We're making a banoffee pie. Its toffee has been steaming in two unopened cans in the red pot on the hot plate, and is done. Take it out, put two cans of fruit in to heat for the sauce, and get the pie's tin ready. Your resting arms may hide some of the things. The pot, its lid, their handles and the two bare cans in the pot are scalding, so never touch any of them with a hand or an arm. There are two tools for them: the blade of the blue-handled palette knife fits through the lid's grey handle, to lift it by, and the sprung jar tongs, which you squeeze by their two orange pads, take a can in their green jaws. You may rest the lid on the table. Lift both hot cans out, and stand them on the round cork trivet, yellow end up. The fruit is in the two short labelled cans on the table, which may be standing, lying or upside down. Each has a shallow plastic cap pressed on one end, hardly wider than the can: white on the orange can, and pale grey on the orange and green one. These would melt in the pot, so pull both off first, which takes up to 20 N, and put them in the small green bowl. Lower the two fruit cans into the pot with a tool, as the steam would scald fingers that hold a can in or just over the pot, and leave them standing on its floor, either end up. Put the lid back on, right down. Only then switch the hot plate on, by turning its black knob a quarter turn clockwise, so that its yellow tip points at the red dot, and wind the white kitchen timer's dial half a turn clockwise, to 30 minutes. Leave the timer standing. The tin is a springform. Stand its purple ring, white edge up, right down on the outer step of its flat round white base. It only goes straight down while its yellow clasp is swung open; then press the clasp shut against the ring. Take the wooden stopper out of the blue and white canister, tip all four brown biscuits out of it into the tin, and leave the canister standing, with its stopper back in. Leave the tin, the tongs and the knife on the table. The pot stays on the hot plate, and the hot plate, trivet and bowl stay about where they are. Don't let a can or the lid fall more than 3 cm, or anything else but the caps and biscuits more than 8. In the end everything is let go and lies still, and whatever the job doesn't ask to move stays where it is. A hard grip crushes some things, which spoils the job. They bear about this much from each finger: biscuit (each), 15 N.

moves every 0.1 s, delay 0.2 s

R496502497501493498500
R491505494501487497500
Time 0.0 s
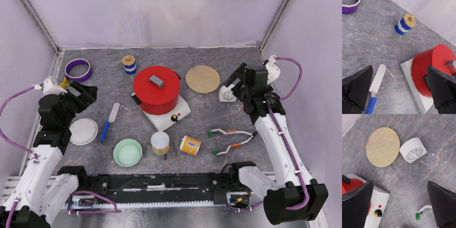C562 R567668369520557580577541451087 L419672366503525597580442513087

R486509487503479494500
R484507485505474493500
R482505483507471492500
R480504484508470492500
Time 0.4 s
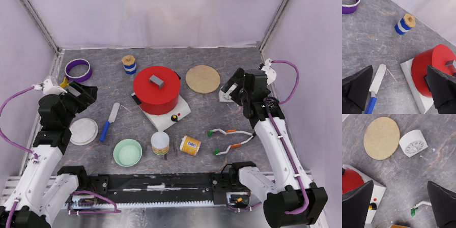C562 R564673365513559580583538459087 L419672366503525597580442513087

R477505485508469491500
R476507484508469491500
R475507484508468491500
R474507484508469491500
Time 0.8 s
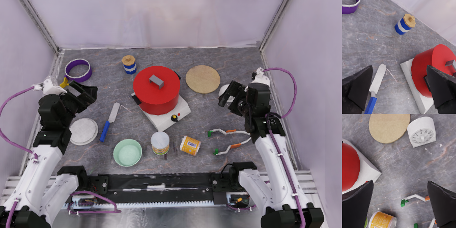C562 R559678357493556583593534486087 L419672366503525597580442513087

R474507483508469491500
R473508483508469491500
R472510481508468492500
R471512480507468492500
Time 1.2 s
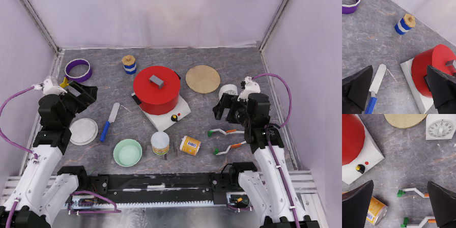C562 R554682351477554581595528508087 L419672366503525597580442513087

R469514478507468492500
R469515477507468492500
R469517476506468492500
R471518475506468492500
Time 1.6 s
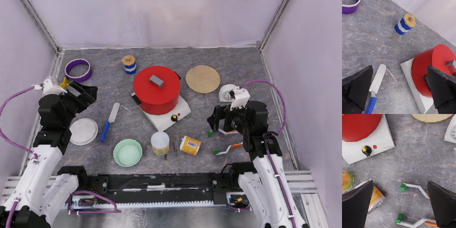C562 R548686345459551575591521535087 L419672366503525597580442513087

R472518475506468492500
R472519474506469492500
R473520474506469492500
R474521474506469493500
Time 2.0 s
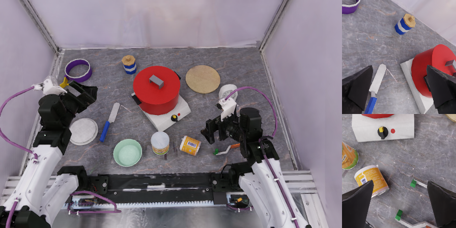C562 R540693338443553563579513560087 L419672366503525597580442513087

R476523474506470493500
R477524474506470493500
R480521476505474495500
R483517481504478496500
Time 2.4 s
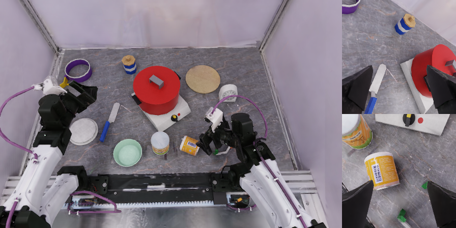C562 R534701331432556547560506580087 L419672366503525597580442513087

R489508490504485499500
R492502495503490500500
R494497499503494501500
R494496500503495502500
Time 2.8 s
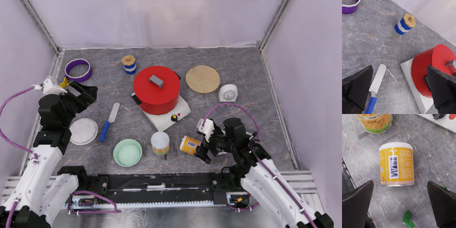C562 R530707325428560534544502590087 L419672366503525597580442513087

R495496501503496502500
R495496501502496502500
R495497500502497502500
R497498500
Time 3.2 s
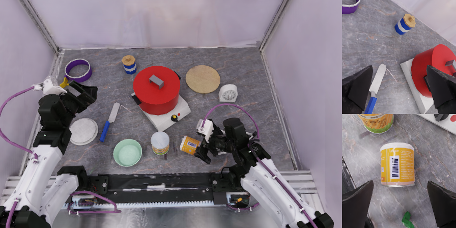C562 R530706325427559534542501591087 L419672366503525597580442513087

R498498500
hold
hold
hold
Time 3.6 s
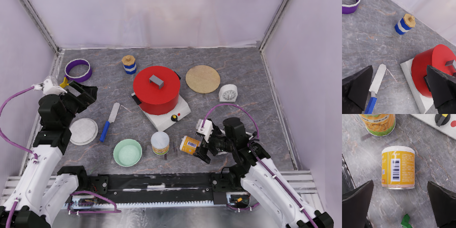C562 R529706325425558533540500592087 L419672366503525597580442513087

hold
R497505503501501500500
R494509507502502500500
R490518509501503500500
R490522512501505500500
R493517513501506500500
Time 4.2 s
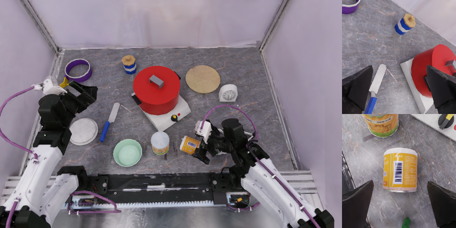C562 R527708324424557531537499593087 L419672366503525597580442513087

R494512514502506501500
R494506516504506501500
R494507514503505501500
R496508511502505500500
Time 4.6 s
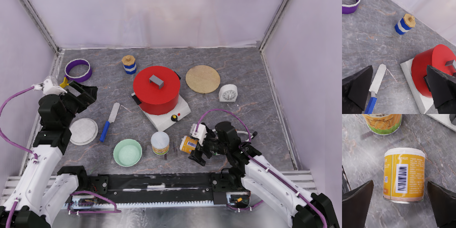C562 R524714324424558530537501593087 L419672366503525597580442513087

R498506510501505500500
R499504509501505500500
R500505507501505499500
R501508505500504498500
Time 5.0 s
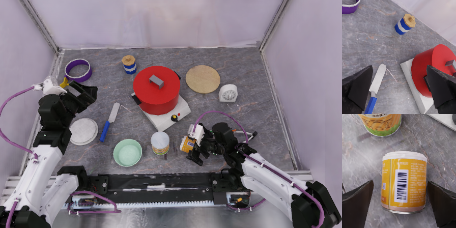C562 R523718325424558530537501593087 L419672366503525597580442513087

R501509504499504498500
R502506506499505498500
R502503506500505499500
R502500507501505500500
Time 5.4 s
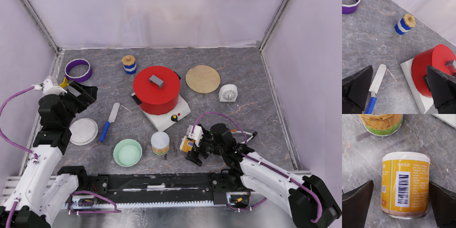C562 R522720325424559529537501593087 L419672366503525597580442513087

R503500506501504499500
R503500506500504499500
R503500505500504499500
R503500505500504499500
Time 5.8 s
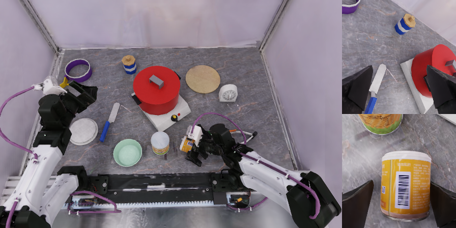C562 R522721325425559529537502593087 L419672366503525597580442513087

R502499504501503500500
R501499503
R500499502
hold
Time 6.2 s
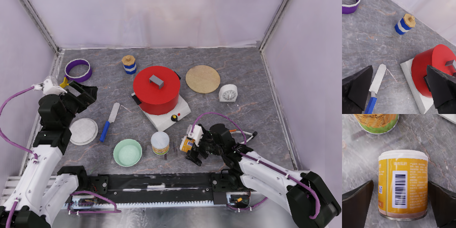C562 R523721326426560531540501592087 L419672366503525597580442513087

hold
hold
hold
R500500499500499500460
R500500499500500500460
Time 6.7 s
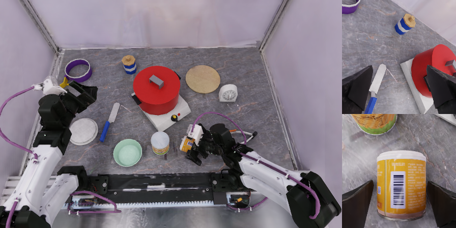C562 R523721326426559532540501591087 L419672366503525597580442513087

R500500499500499500460
R500500499499499500460
R500500500500500500460
R499500499499499500460
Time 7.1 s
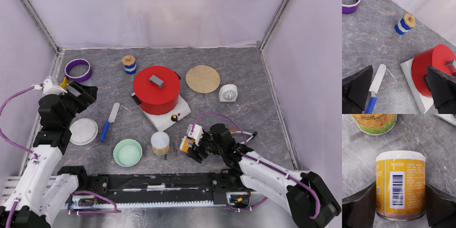C562 R523721326426559532541501591066 L419672366503525597580442513087

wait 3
R499498500
hold
R499498500
hold
hold
R499498500
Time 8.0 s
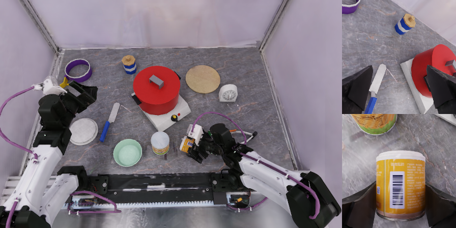C562 R523721326426559532540501591066 L419672366503525597580442513087

R499498500
hold
hold
hold
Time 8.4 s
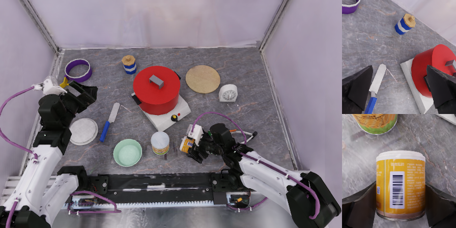C562 R523721326426560531540501592066 L419672366503525597580442513087

R501493497499500499490 L509496496503505500500
R503488493497499498490 L518493492506509501500
R499469493499494498490 L531488485510516501500
R494450496503489501490 L542482481514521502500
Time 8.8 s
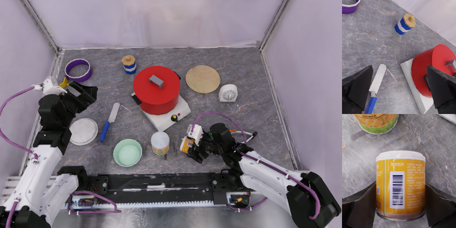C562 R523720325427561530540502592066 L419672366503525597580442512087

R488432500509483502490 L547477480517524503500
R487425501513478503490 L549476479519525503500
R490426499515477500490 L548476479519524503500
R494429498517477497490 L547475478520524503500
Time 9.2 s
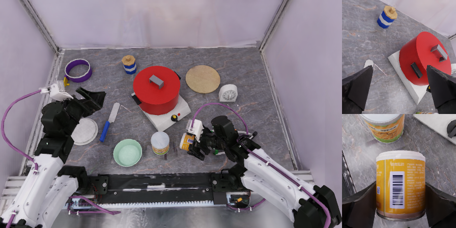C562 R520702326423559525529498596066 L432669360523513596581442489087

R496429497519478495490 L547475478520524503500
R497430497520480493490 L546473477520524503500
R495438496517484494490 L546472476521524502500
R493446495515487496490 L546472475521524502500
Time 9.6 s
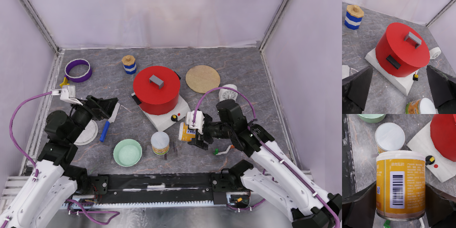C562 R518680327419556520512482598066 L444665354542502591577446465087

R494469496510492497490 L546473475521524502500
R498486499506496498490 L546475475521523502500
R500498502504499498490 L545476475521523502500
R501499504504501499490 L544475474522523501500
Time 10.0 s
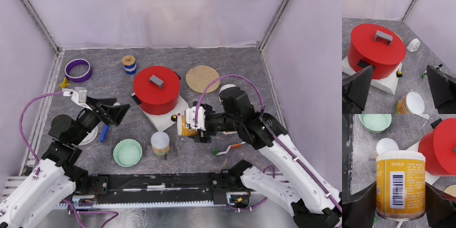C562 R516664325418555516498470595066 L460659347565489575564455438087

R499496506505501500490 L543475473522523500500
R499496506505501500490 L543473472522524500500
R499497507505501500490 L544471471522524499500
R498496506504501501490 L543466471523524499500
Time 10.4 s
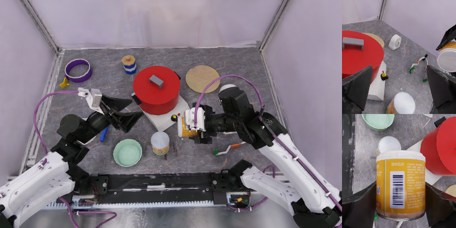C562 R517665325419557515498471596066 L472657341579483559551465422087

R498495505504501501490 L543460471524524497500
R498495504503500502490 L543458471525524496500
R498496503503500502490 L542459470524524496500
R499497502 L542462470523524496500
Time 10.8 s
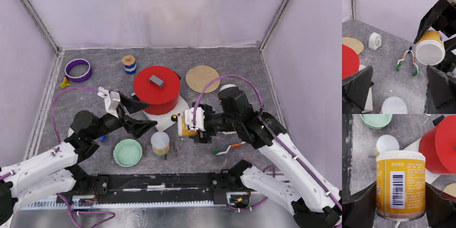C562 R517665326420557517498469595066 L486656335591482537532475409087

R499498501 L536466475520521496500
L531470479517518496500
L518476486513511496500
R501502499 L510480490510507496500
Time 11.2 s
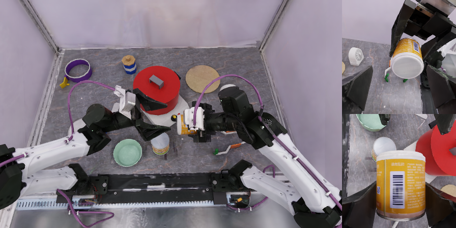C562 R516663326419555518498467594066 L499650329597478513511489401087

R501502499 L503482493508504496500
R501502498 L502484495507502496500
R500503498 L502484496506502497500
R500503498 L502485497506501497500
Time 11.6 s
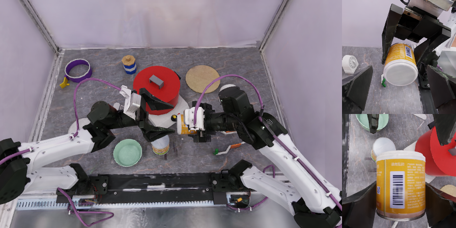C562 R516663326419555518499466594066 L502649326597477505504494400087

R500503498 L502486498505501497500
R500503499 L501491498503501498500
R500503499 L500496499
R500503499
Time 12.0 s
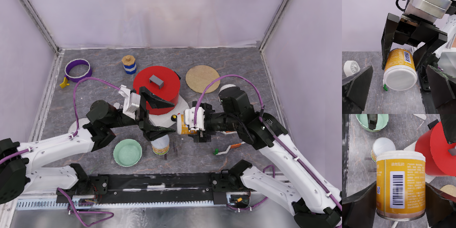C562 R516663326418555518499466594066 L503645326597475503502499400087

R500502499
hold
hold
hold
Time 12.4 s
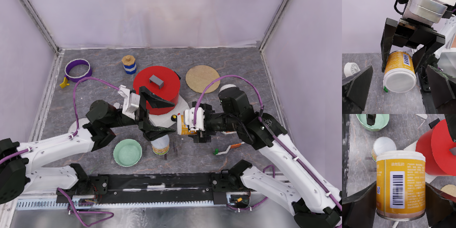C562 R516664326419555518498467594066 L503645325597474502502500400087

L504501502500498500500
L509502503500497499500
L515504502500497499500
L520507503500496499500
L514513504500496499500
L508516505500496498500
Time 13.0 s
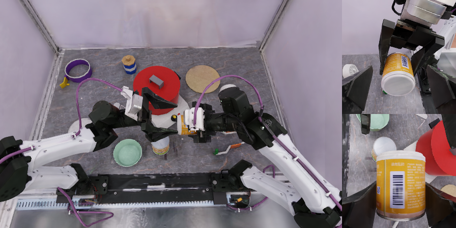C562 R516664326419555518498467594066 L506645324597474501501500400087

L502518506500496498500
L499522505500496499500
L498524503499497501500
L498523503498497501500
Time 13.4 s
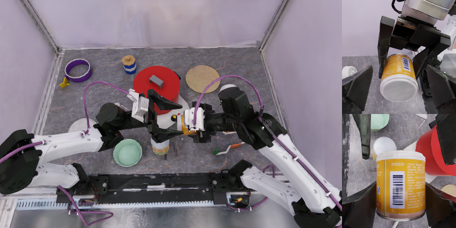C562 R516664326419555518498467594066 L509648325596472501502501400087

L498520503498497501500
L498521503498497502500
L498520502497497502500
L498520502497497502500
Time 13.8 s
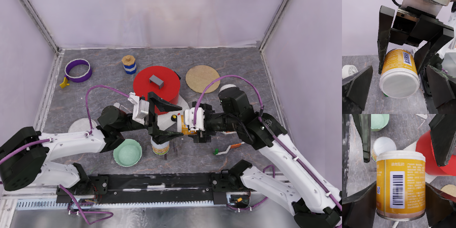C562 R516664326419555518498467594066 L509651325596472501502502400087

L498522502497497503500
L498523502497498504500
L498520502497498503500
L498517502497498503500
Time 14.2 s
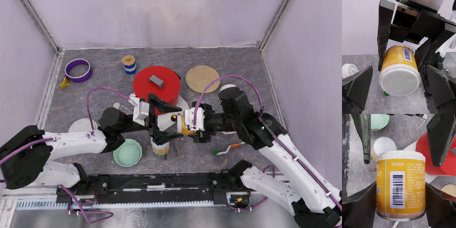C562 R516664326419555518498467594066 L509653325596472502502502400087

L498516502497498503500
L497516502497498503500
L497516502497498503500
L498514502497498503500
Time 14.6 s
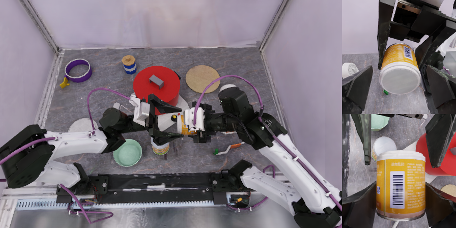C562 R516664326419555518498467594066 L509654325596472502502502400087

L499508502498498502500
L500503502
hold
hold
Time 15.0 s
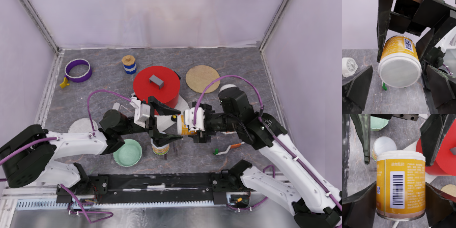C562 R516664326419555518498467594066 L509657325597474504504500400087

hold
hold
hold
L500501499500500500460
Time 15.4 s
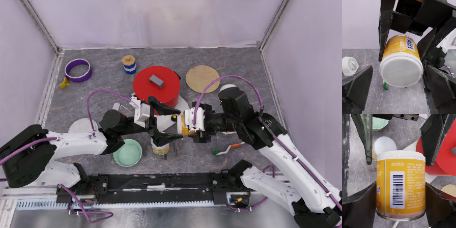C562 R516664326419555518498467594066 L509658326596474505505500400087

L500501499500500500460
L500501499500500500460
L500499501500500500460
L500499501500500500460
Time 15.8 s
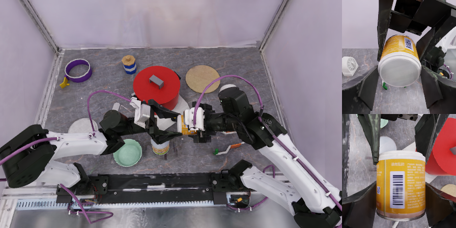C562 R516664326419556518499467594066 L509658325597474504504500400067

L500499501500500500460
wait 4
R505500498499498500490 L496500500
R510500496499497500490 L492500499
R518500494499496500490 L486500499
R524500493500497499490 L481501497
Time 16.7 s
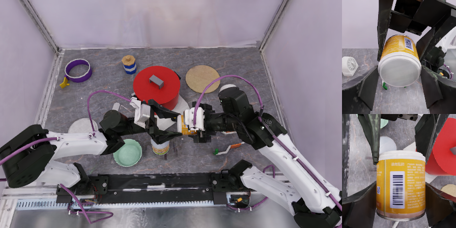C562 R516664326419555517498468595066 L509658325597474504504500400067

R525503493500499497490 L482503498
R528505495500502495490 L482504500
R519502493501498497490 L488499496499503500490
R515499494501497499490 L488500495499504500490
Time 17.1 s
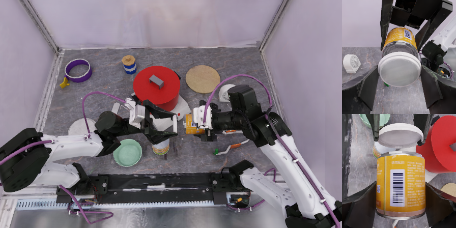C562 R522664327418554517498468595066 L504658326596474506507500400067

R513498495501497499490 L488500495499504500490
R510498495501497500490 L490499495499503500490
R508498495 L491498494499503500490
R508498497500499500490 L492497494499503500490
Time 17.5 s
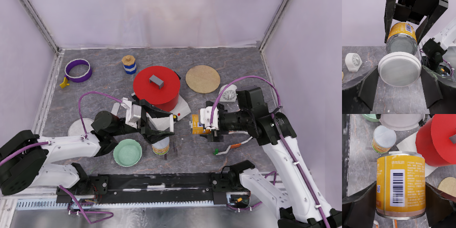C562 R527664327418555518498467594066 L502659326597475506506501400067

R508498497 L492498495
R506498497 L493500496498502500490
R503500496 L495502495497502500490
R500501495 L496502495497503500490
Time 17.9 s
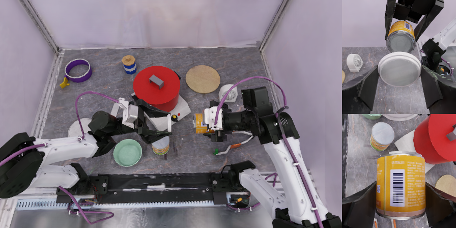C562 R529663327419555520499465594066 L500657326596474505506502400067

R499501494 L497500496498503500490
R499501495 L498498496498502500490
R499501495 L498498496
R500500496 L498498496
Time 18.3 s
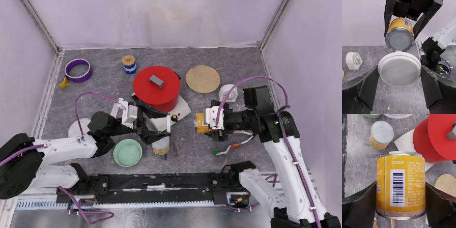C562 R530663327419555519499465594066 L499658326597475505506501400067

R500500497 L499499497
L499502498
L500503500
L500502500
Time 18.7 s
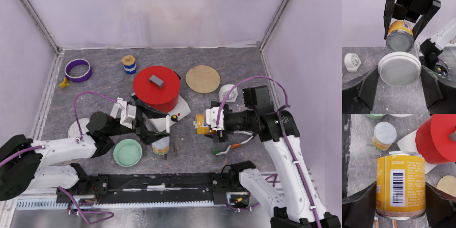C562 R530663326418555517497467594066 L499657325596474504505500400067

hold
hold
hold
hold
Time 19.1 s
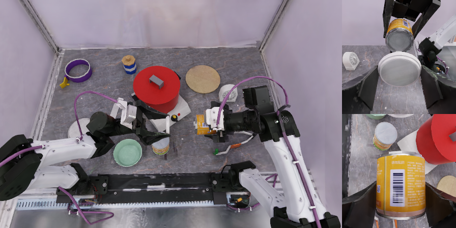C562 R530663326418555517497467594066 L499658324597475504504499400067

hold
R504506507502500494490 L497508501498498504490
R508511513504499488490 L494518502494496509490
R512519521506498480490 L488526501492494515490
R517526528507497474490 L484532502490491519490
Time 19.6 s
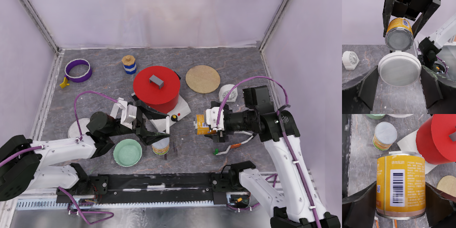C562 R530663327418555517497467594066 L498659324597476504504498400067

R519530531508496470490 L482535503491490521490
R521530533509496468490 L481540504490490523490
R522528533511496468490 L481545504490490525490
R522526535512496467490 L480546504490490527490
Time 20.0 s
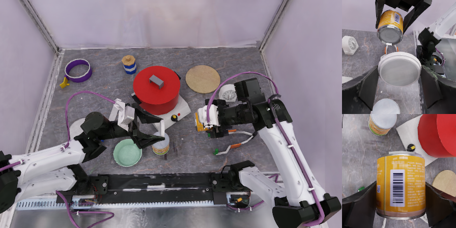C562 R532669333429569514486466593066 L494662322599488511510492401067

R523523536513496468490 L479542502492491528490
R523522538513496468490 L478536502494492528490
R524522539514496468490 L477530502495493527490
R524521539514496467490 L476528501496494528490
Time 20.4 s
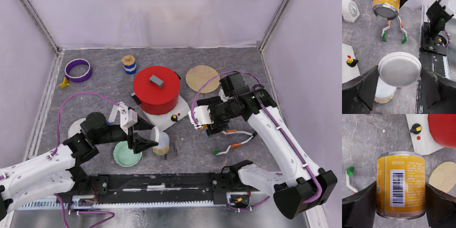C562 R535679341451586514468468589066 L487675322597516520522483404067

R524521539514496467490 L475528500497495528490
R524521539513496466490 L475526499497497529490
R525521539513496466490 L476525499498498528490
R526520538513496466490 L476525498498500528490
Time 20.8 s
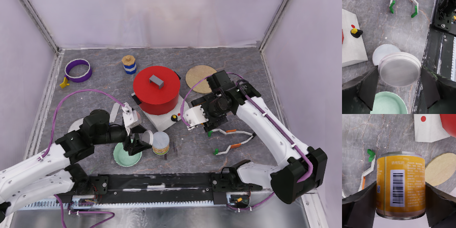C562 R537685349470594517456470585066 L481682322590537524532484407067

R526520537514495466490 L477525497498501528490
R527520536513495465490 L476524497499502529490
R527521534513495464490 L477521497499503528490
R528522532512496463490 L478519498500504528490
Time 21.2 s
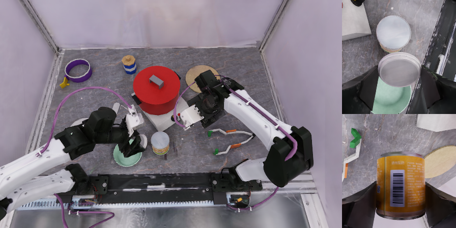C562 R540692359491597524444475579066 L474690321576561523538487408067

R529521532512496463490 L478519498499505527490
R529518532513496463490 L478519498499506527490
R528519530512496465490 L478518499499507527490
R527521527512496466490 L479517499499508526490
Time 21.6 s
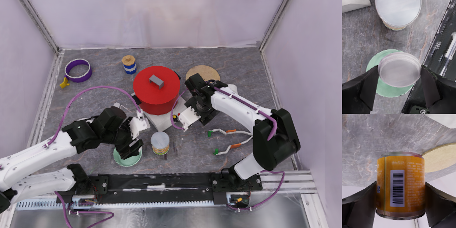C562 R542701368512595530435485574066 L468697320558580518539493408067

R523519517509497472490 L482520501500509525490
R520515509508498478490 L484523501500510524490
R518509503507499483490 L491529502500509517490
R516506501507500486490 L497533504501507511490
